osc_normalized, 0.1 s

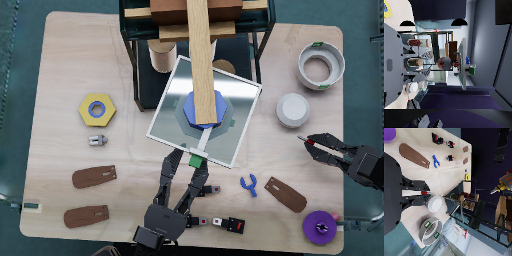R 376 -224 75, 42 69 -58, 90 -41 16, 11. L 309 61 255, 95 -30 0, -30 -95 0, 34. Camera 167 53 1206, 20 1 -98, 6 -100 0

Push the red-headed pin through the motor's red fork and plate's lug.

[-0.019, 0.039, 0.051, -0.047, -0.100, 0.010, 1.00, 0.000, 0.000, 0.000, 0.000, 0.000, 0.000, 0.38]
